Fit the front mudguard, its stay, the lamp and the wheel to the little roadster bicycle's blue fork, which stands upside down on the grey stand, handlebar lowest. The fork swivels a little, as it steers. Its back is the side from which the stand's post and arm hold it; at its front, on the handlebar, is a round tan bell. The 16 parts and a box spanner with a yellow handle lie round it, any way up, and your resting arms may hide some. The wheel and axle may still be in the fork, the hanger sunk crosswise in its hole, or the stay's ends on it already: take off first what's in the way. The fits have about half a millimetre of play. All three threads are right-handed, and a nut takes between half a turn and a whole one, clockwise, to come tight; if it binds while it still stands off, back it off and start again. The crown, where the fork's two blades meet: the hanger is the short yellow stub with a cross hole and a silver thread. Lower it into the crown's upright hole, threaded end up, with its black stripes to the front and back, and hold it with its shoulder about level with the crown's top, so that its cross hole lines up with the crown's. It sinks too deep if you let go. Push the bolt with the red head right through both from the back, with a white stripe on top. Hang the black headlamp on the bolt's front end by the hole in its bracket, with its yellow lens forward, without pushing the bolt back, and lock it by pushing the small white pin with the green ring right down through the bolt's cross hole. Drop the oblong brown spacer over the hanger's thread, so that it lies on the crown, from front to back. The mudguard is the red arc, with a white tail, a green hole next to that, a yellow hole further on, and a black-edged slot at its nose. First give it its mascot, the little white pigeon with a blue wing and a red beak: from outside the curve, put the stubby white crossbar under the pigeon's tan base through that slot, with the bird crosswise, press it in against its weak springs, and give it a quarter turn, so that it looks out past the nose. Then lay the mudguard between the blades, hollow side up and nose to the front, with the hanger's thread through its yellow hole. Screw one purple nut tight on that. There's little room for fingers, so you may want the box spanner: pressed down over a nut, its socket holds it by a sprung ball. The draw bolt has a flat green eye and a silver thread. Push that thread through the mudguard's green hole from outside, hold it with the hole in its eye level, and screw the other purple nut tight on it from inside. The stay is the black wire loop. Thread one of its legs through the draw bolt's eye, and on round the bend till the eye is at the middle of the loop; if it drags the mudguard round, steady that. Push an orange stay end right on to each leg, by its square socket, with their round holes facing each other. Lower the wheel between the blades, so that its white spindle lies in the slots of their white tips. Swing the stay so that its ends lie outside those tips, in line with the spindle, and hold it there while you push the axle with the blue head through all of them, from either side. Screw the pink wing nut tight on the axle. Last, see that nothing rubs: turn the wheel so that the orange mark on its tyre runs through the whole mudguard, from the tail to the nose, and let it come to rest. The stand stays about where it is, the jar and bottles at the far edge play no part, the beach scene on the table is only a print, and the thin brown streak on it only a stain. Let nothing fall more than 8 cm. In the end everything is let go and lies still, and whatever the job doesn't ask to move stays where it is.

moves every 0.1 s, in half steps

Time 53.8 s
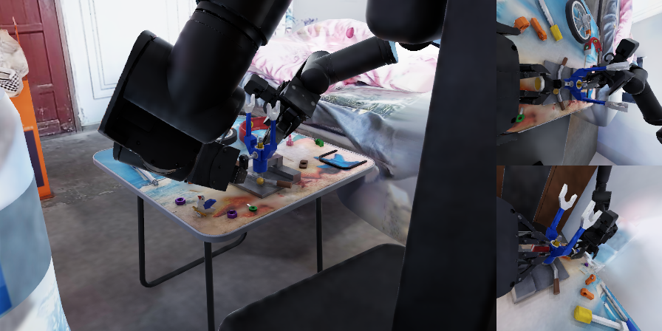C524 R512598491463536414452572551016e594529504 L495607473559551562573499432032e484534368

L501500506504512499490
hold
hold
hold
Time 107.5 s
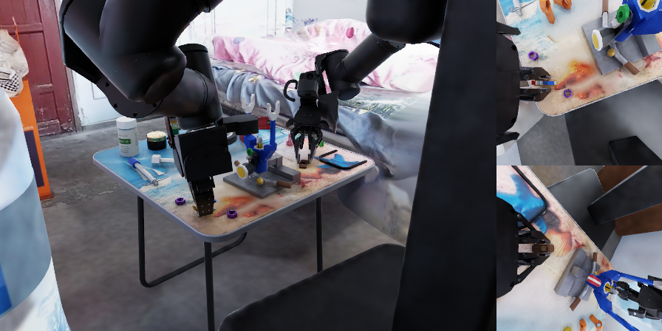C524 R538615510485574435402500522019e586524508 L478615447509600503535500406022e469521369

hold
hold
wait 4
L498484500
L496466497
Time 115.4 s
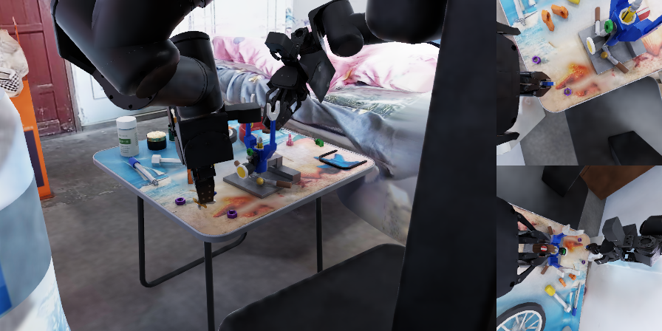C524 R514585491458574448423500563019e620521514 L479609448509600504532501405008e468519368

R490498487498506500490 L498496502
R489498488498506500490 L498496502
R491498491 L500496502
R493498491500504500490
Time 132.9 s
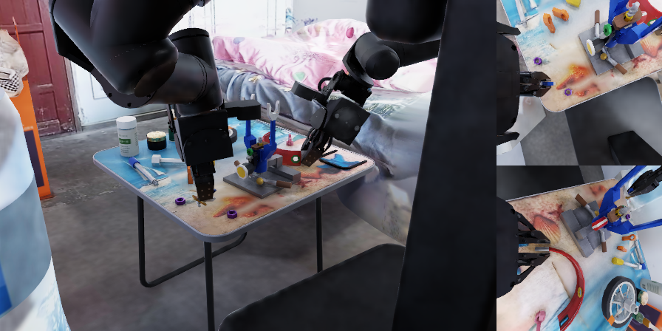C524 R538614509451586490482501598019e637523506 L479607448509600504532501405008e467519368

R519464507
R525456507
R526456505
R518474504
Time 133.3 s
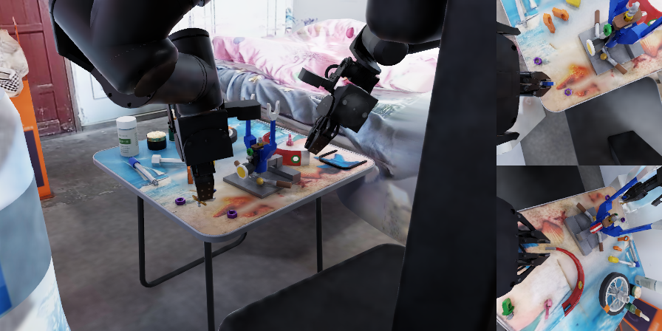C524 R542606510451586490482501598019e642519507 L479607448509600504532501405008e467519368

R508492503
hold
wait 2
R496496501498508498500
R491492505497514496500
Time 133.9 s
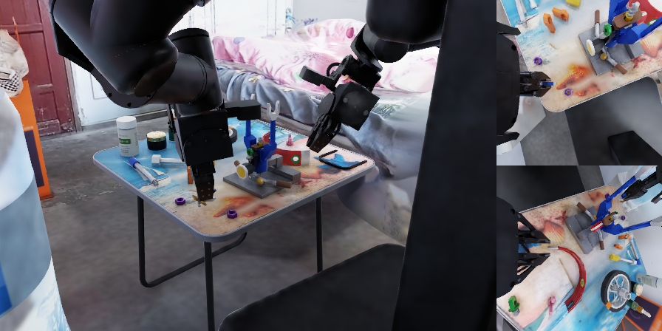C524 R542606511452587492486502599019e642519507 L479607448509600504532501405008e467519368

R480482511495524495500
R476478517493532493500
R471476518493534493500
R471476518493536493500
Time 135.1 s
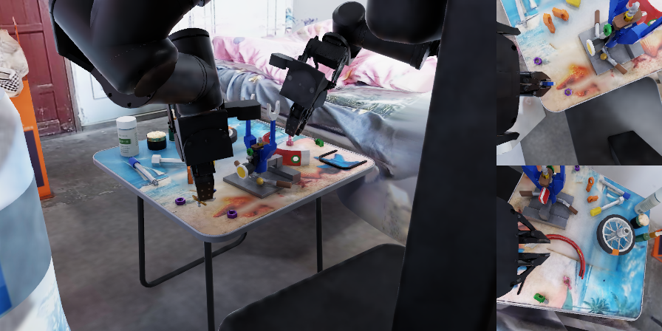C524 R530599520468595507553512584019e616539491 L479607448509600504532501405008e467519368

R471498518491536495500
R472498514489536494500
R472498514489538492500e446502485
R472498514489538494500e460496499
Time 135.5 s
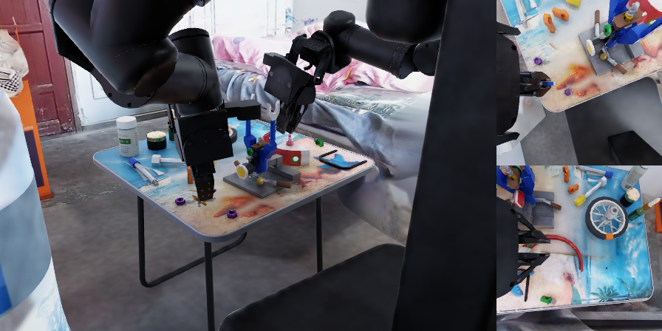C524 R525599524477597509576512564019e601541484 L479607448509600504532501405008e467519368

R476502517491534493500
R474500515491534493500
R472500514491536493500
R472504514491536493500e474492511
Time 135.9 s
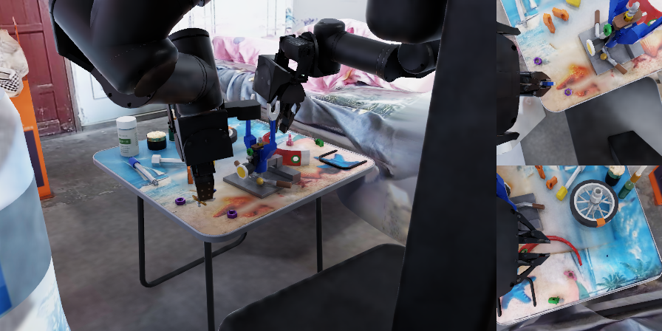C524 R521599527485599508590511542019e593540482 L479607448509600504532501405008e467519368

R472508514491534493500e483490520
R478512517493532491500
R476514515493534491500
R474514513491534493500
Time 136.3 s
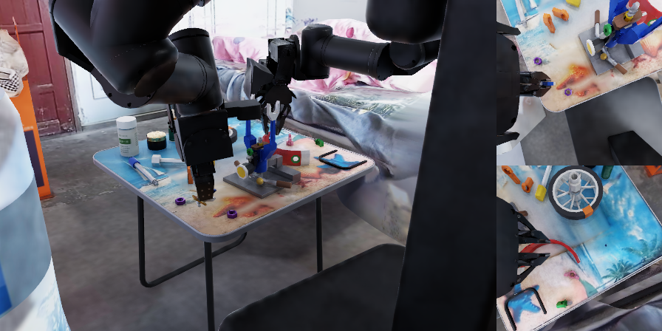C524 R517602531493600505598507517019e589539485 L479607448509600504532501405008e467519368

R483508510495520495500
R485506508497514496500
R485508506497516496500e493488521
R485508506497516496500e493488523
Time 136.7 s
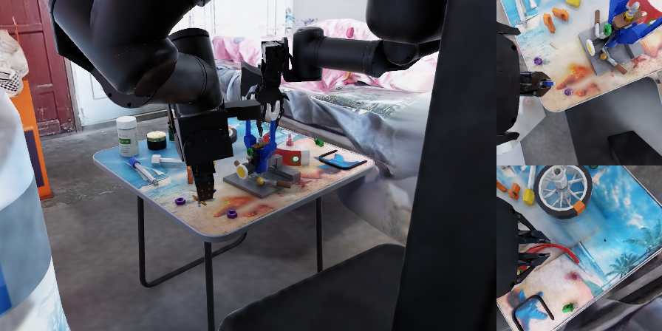C524 R514604532496600502600504504019e586537488 L479607448509600504532501405008e467519368

R491508509499514494500
R489508509499514496500
R487508506496514497500
R487506506496514497500e491486523
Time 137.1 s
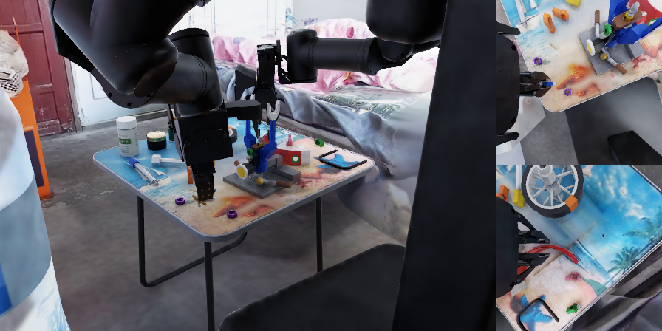C524 R512606533499600499600501493019e583535490 L479607448509600504532501405008e467519368

R491502507498508498500e499490522
R499500506
hold
hold
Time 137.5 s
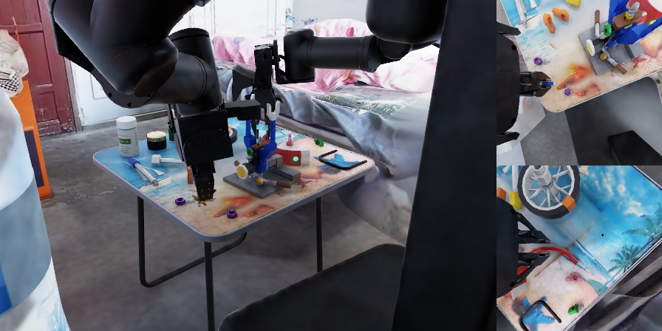C524 R512606534500600499600500491019e583534492 L479607448509600504532501405008e467519368

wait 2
R498514502
R500524500
R502524498
R500518500e508492519
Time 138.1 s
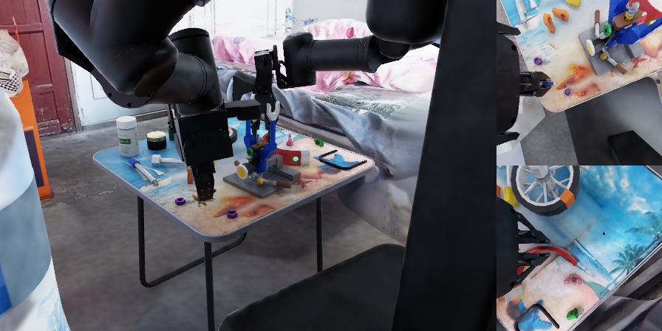C524 R512610533500600499600500491019e583533493 L479607448509600504532501405008e467519368

R498516500e509490523
R503516504
R502516502
R500508502
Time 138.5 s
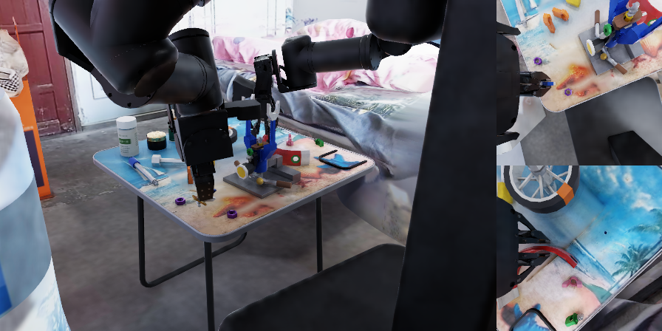C524 R512613534500600499600500491019e584532496 L479607448509600504532501405008e467519368

R500508502
R498512500e504490519
R498510500e507490521
R503504504
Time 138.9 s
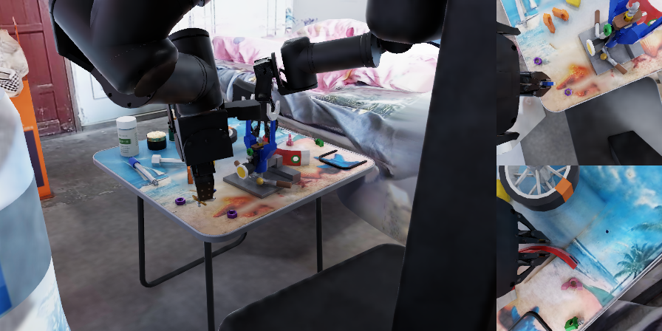C524 R512615533500600499600500491019e584530498 L479607448509600504532501405008e467519368

hold
R498498502500500502480
R498498502500500502480
R500498502500500500488
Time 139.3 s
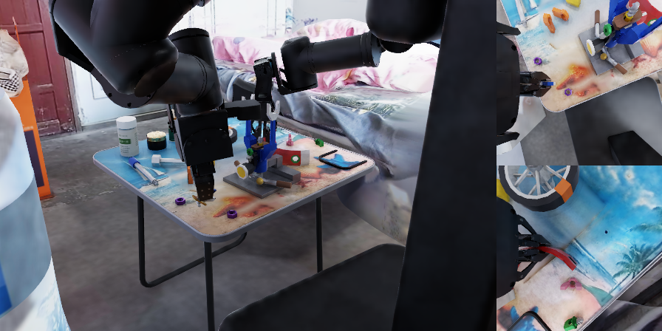C524 R512615534500600499600500491007e584530498 L479607448509600504532501405008e467519368

R500500500500500500493
R500500500500500500493
R500500500500500500493
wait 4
R500488500 L503488506502502498493
R500476500 L507478511504504497493
R496462497507492507493 L511458522511506495493
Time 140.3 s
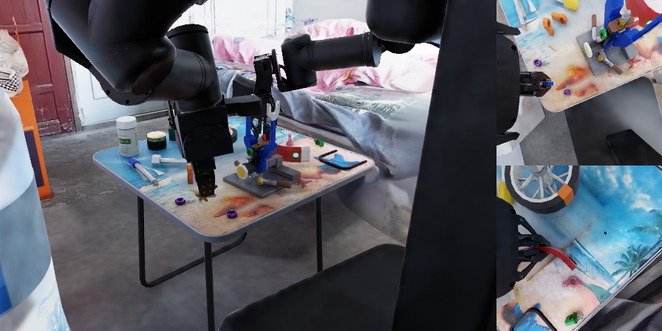C524 R512612534499600500600501492007e586531498 L480604449510599506530503405008e467518367

R497452494513486512493 L512446528515508494493
R501466490513484510493e555508513 L511452526515506496493
R501482490511486508493e546500520 L508464519510504497493
R503492492511486506493 L510472513509504495493
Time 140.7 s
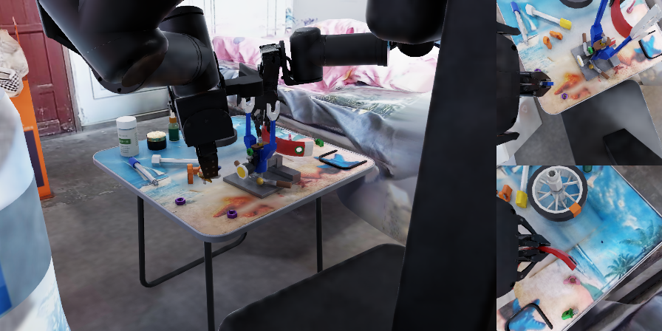C524 R511606533492599508600508502007e595533500 L482596453514598514526510404008e465515365

R497488492511488510493 L508472513509504495493
R501494494507492507493 L505480511504502499493
R503494492507492505493 L509480511504502499493
R501492492509490505493 L508476513506504497493
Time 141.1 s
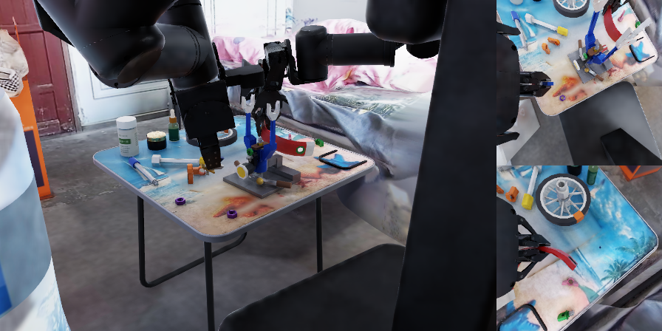C524 R511603532487598514599512509007e600533500 L483592455516597517525513404008e464514364

R499490490509488507493e528494514 L508470515508504497493
R499490490509486507493e530494514 L506470517508504497493
R501492496509490505493 L506478513506504497493
R499490494507490507493 L504480513508502497493
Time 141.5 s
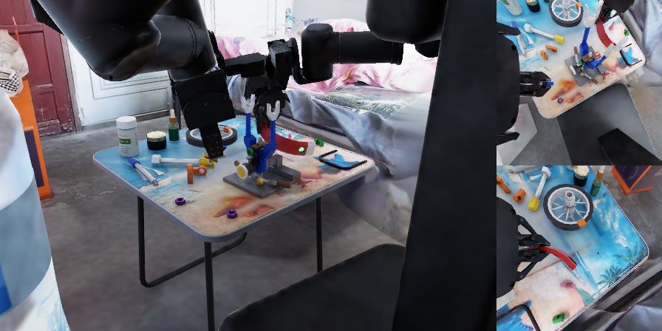C524 R511601531481596519597516516007e604533502 L484588457518596521523516404008e464512364

R501492492509490507493 L506476513508504497493
R501490492511488508493 L510474515508504497493
R499490490509488507493 L510474515508504497493
R501494492505492505493 L506478513506504497493
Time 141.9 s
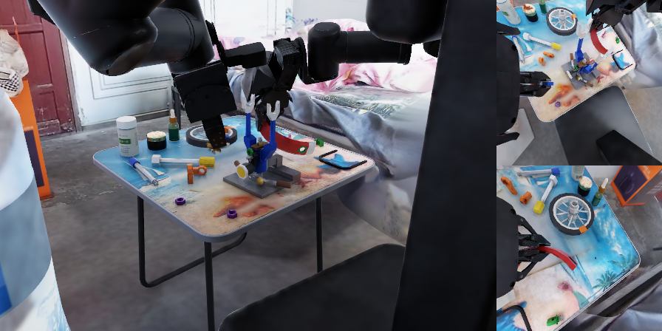C524 R510599530474594523595520525007e608533502 L486583460521594526521521405008e463511363

R501494492507492505493 L504478513506504497493
R501492492509488507493 L506476517508504497493
R501490490511486508493 L509474519510504497493
R501490490511488508493 L509474519511504495493
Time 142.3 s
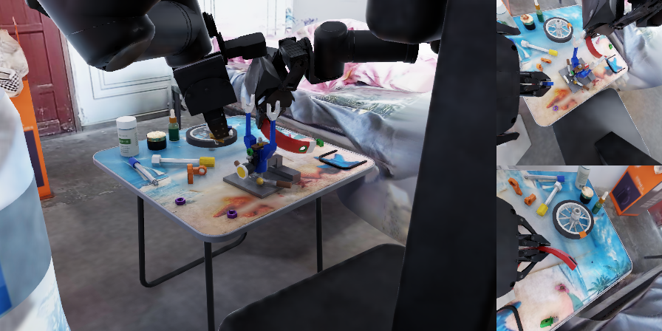C524 R510597529467590528591523534007e613532503 L488578463524592531518527405008e463510363

R501494490505492505493 L507482511506504497493
R501494492505492505493 L504484513508504497493
R499488494509488507493 L510480517511504495493
R500488488511486510493 L509478519511504495493
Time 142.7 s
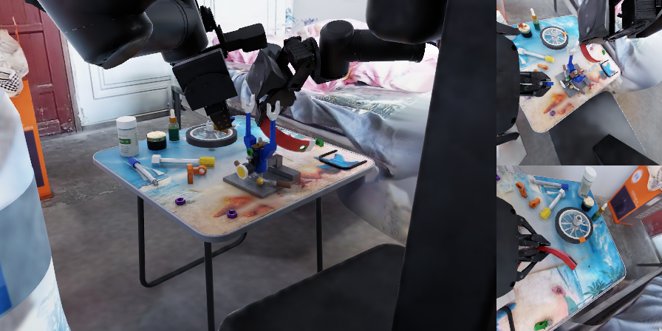C524 R510594528461587531587525542007e616532503 L489575466528589536516532407008e462510362

R502490488511488508493 L508482515508504497493
R504492488511488508493 L510482515508504497493
R499488490511486510493 L511480520511506495493
R501488490511484510493 L513476522513506494493
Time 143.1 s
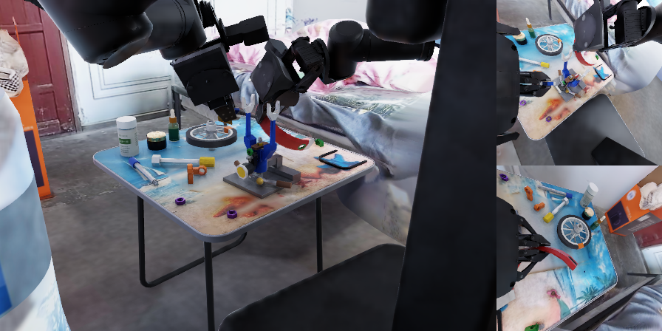C524 R509592527452581534581527552007e621531503 L492571470532586540514538409008e462510363

R501492490509488507493 L506484517509504495493
R503492490509490507493 L506484515508504497493
R500490488511488508493 L508482519510504497493
R501490490513486510493 L509478521513504496493
